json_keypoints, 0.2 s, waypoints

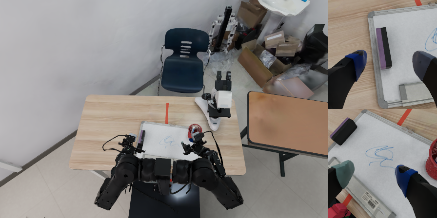R 230 -116 218, 59 59 -55, 55 -79 -26, 52. L 238 185 185, 79 -21 -57, -26 -97 0, 55. Camera -166 -7 1316, 49 3 -87, 6 -100 0
{"right": {"points": [159.1, -186.7, 283.9, 210.2, -87.5, 226.9, 249.9, -144.8, 208.5]}, "left": {"points": [143.4, 210.7, 253.7, 228.7, 149.0, 185.2, 248.1, 221.1, 185.0]}}

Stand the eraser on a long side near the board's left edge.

{"done": true}
